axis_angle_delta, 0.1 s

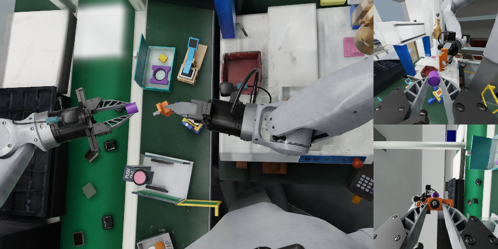R 298 73 237, 49 87 0, 0 0 -100, 28. L 330 168 239, 2 -93 -37, -100 0 -5, 23. Camera 136 -40 829, 20 15 -97, -31 -93 -21

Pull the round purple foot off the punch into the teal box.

right position: 0.0 0.0 0.0; rotation: -1.00 0.08 0.04 0.1; gripper: 0.0
left position: 6.0 -1.7 -0.8; rotation: 0.93 -0.27 -0.25 18.2; gripper: 0.0
